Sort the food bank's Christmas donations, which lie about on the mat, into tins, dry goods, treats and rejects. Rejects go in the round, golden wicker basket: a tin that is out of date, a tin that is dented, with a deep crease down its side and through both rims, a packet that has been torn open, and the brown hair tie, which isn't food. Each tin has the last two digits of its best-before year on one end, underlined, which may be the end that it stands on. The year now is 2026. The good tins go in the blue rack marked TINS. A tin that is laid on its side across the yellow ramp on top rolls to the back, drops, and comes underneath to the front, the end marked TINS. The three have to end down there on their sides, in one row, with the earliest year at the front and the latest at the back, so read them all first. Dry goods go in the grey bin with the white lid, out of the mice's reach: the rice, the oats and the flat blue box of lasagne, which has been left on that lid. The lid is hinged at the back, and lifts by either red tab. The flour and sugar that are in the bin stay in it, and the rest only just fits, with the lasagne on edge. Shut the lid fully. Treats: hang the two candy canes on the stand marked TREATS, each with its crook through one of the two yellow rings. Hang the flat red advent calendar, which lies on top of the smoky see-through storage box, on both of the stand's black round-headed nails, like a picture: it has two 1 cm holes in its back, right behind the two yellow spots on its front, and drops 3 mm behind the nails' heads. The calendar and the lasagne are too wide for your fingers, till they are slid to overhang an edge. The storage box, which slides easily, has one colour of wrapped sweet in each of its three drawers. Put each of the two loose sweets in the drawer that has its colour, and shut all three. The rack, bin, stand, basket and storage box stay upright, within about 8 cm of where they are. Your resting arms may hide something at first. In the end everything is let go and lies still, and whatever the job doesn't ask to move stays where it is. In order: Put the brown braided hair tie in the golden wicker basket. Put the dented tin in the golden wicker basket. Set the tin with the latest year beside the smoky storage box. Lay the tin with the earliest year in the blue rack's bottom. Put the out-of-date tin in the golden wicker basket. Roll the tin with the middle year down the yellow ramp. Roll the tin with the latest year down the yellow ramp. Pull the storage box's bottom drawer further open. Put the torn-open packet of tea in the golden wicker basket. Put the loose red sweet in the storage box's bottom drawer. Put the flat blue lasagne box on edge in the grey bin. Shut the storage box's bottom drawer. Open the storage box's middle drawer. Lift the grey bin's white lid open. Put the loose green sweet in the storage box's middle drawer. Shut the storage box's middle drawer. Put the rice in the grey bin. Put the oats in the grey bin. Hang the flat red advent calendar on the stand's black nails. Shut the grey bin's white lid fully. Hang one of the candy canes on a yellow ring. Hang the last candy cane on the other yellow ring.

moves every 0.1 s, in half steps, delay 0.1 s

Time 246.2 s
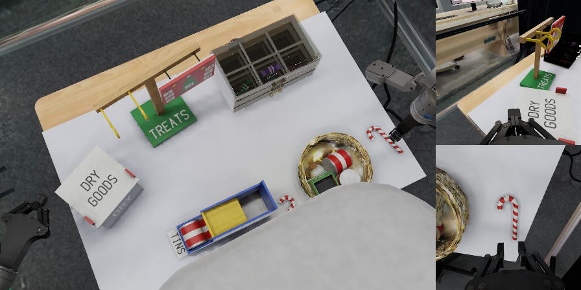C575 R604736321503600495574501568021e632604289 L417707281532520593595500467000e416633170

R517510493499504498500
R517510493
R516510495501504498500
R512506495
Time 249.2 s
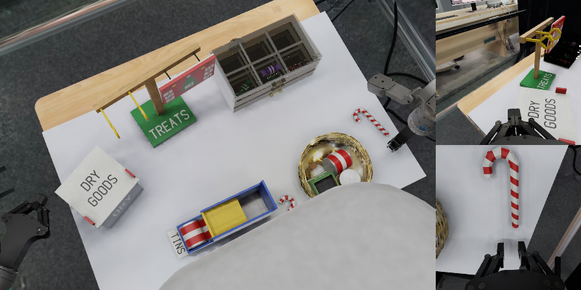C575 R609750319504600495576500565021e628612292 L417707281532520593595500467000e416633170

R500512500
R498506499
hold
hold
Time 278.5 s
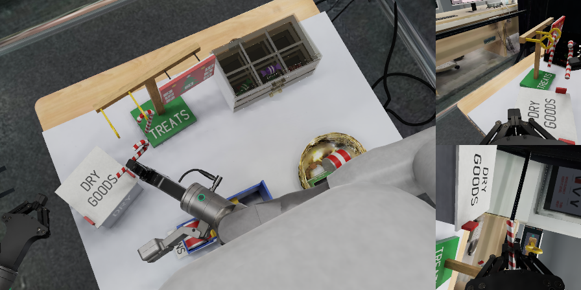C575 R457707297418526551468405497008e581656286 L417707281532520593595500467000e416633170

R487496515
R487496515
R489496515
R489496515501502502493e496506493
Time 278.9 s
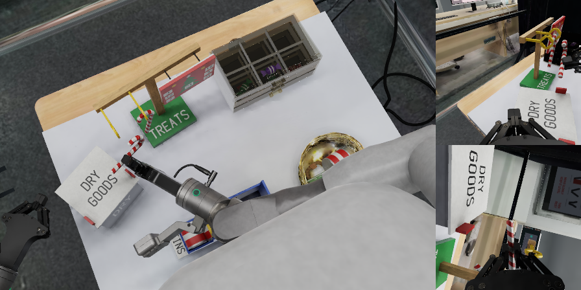C575 R455707300417525551469405496008e579656286 L417707281532520593595500467000e416633170

R492496512e499506489
R499500504
hold
hold
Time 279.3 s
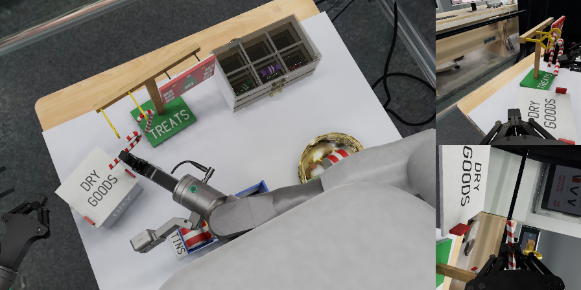C575 R454707301418524551470405496008e579657285 L417707281532520593595500467000e416633170

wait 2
R493498510
R488498517
R487498521
R488498519501500498493
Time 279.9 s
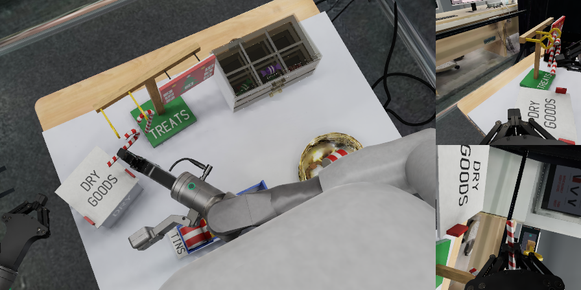C575 R452707303418524551470405496008e578657286 L417707281532520593595500467000e416633170

R489498515
R490494514
R492498514
R489498515498502499493
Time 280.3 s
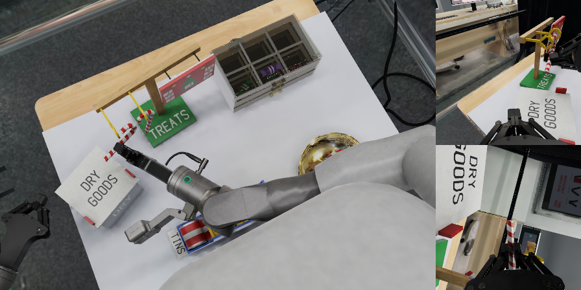C575 R451707306418525551469405496008e577656287 L417707281532520593595500467000e416633170

R492498512
R494496505
hold
hold
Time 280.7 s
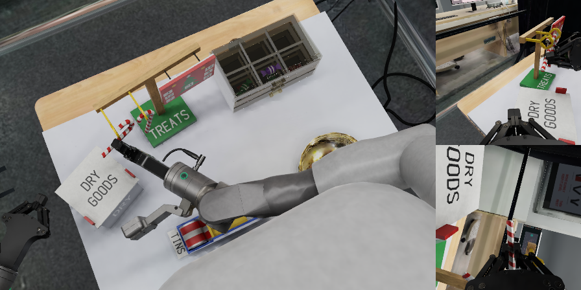C575 R450706307418525552469405497008e576656287 L417707281532520593595500467000e416633170

hold
R493500496
R486500490502500499493
R485502487508498494493
R486506485512496489493
R494508494519494479493
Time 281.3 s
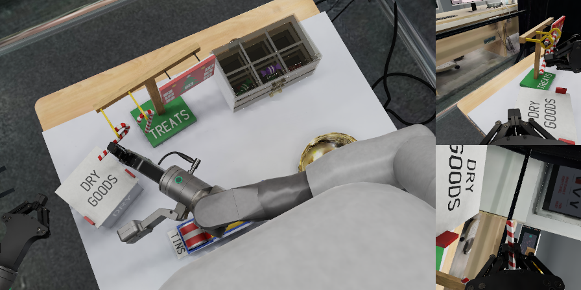C575 R447707305419526552466406494008e573656288 L417707281532520593595500467000e416633170

R501506498523494472493
R503500503527492473493
R502500501527490473493e476476530
R505502504525490472493e477476527
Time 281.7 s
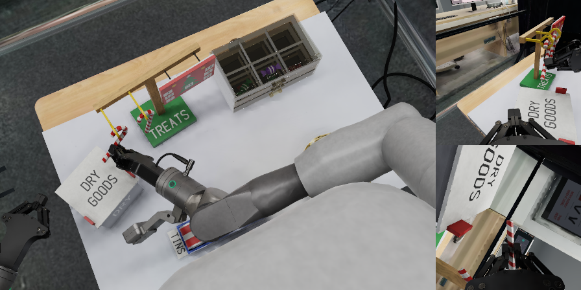C575 R448709306423533554448417478008e567651294 L417707281532520593595500467000e416633170

R506502502525492472493
R503500503527490473493
R503498503525490472493
R505500506526492470493e476478516
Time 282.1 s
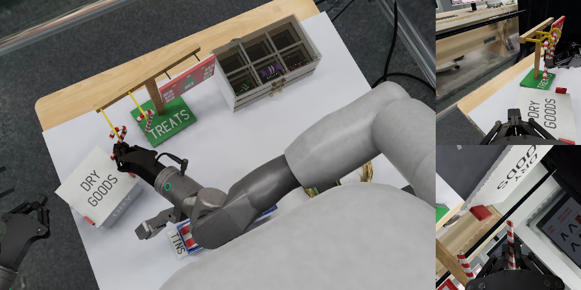C575 R450711307428540557434435461008e561646299 L417707281532520593595500467000e416633170

R505498504528490471493e478484510
R507504504523492472493
R506504506523492473493
R499500502515494486493
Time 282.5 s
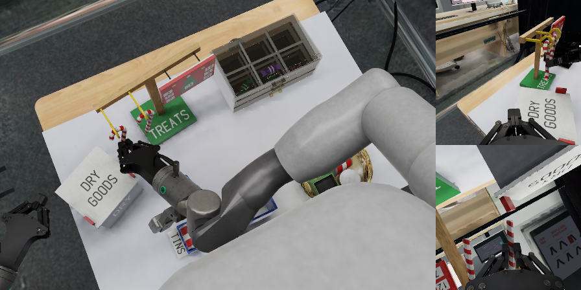C575 R452712308434544561425459448008e557642302 L417707281532520593595500467000e416633170

R500500500506498495493
hold
hold
hold
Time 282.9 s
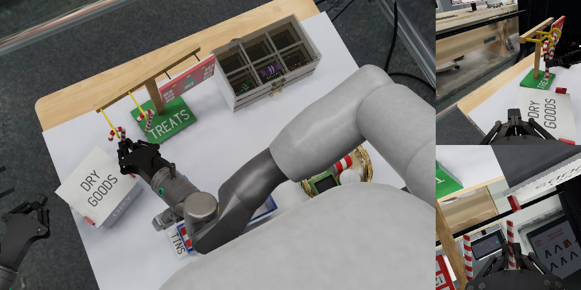C575 R452712309435544562424464446008e554641302 L417707281532520593595500467000e416633170

R498498499500498500523
R498500499500498500523
R500500500500500500519
hold
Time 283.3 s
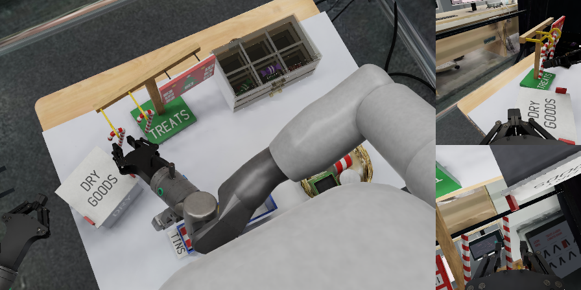C575 R452712308434544561425464445028e554641302 L417707281532520593595500467000e416633170

hold
hold
hold
hold
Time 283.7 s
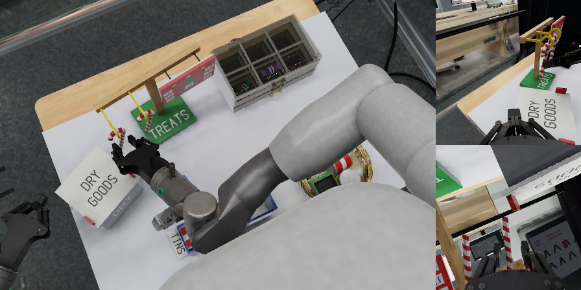C575 R452712309435544561424464445030e554641302 L417707281532520593595500467000e416633170

hold
R514488488
R528476475
R537464467
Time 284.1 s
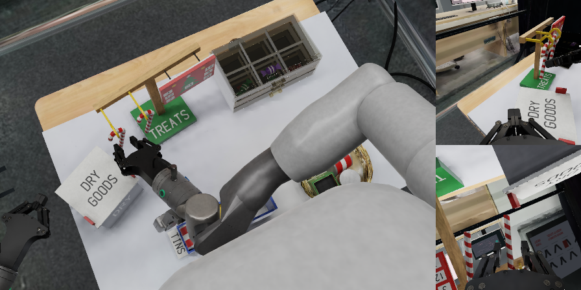C575 R454711307435544562424465445030e555640303 L417707281532520593595500467000e416633170

R541460469
R545454470
R547450470e544494513
R528468483e536502505
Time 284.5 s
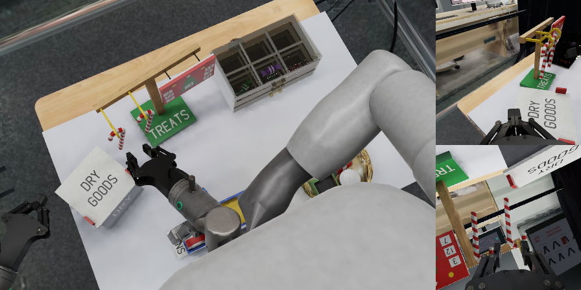C575 R463702301435544562424465445030e559637306 L417707281532520593595500467000e416633170

R511492493
hold
hold
hold
R500498500499500502528 L500500500500500500540
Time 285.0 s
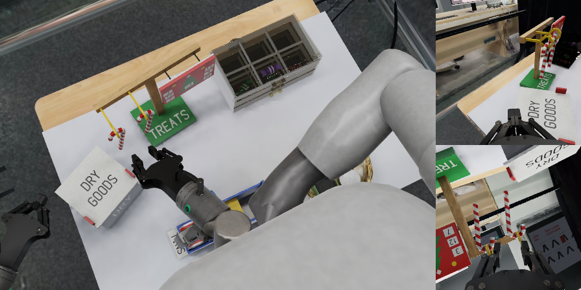C575 R465700300435544561424465445030e563637307 L417707281532520593595500467000e416633170

R500498500499500502528 L500500500500500500540
R500500500500500500519 L500500500500500500540
L500500500500500500530
L500500500500500500517
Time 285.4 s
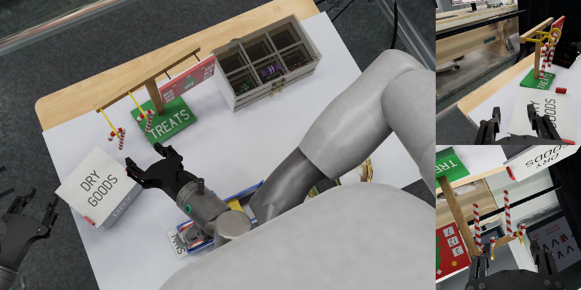C575 R465700300435544561424464445058e563638307 L417707281532520593595500467045e416633170

L500500500500500500508
hold
hold
hold
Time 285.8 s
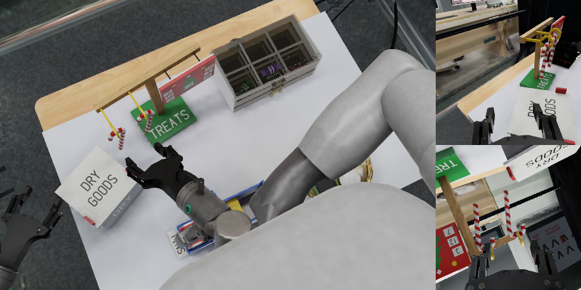C575 R465700300435544561424464445058e563638307 L417707281532520593595500467057e416633170

hold
hold
hold
hold
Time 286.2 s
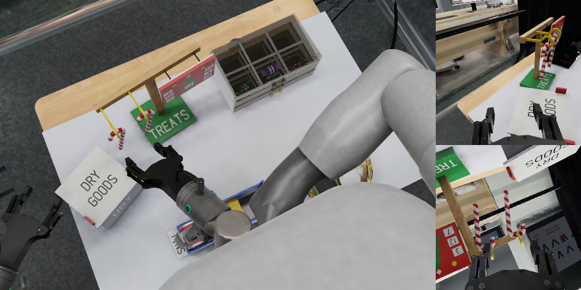C575 R465700300435544561424464445058e563638307 L417707281532520593595500467058e416633170

hold
hold
hold
hold
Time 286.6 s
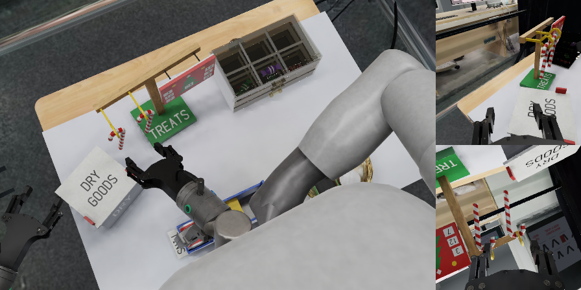C575 R465700300435544561424464445058e563638307 L417707281532520593595500467058e416633170

hold
hold
hold
hold
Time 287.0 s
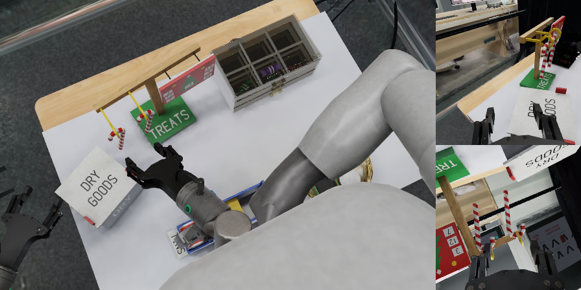C575 R465700300435544561424464445058e563638307 L417707281532520593595500467058e416633170

done
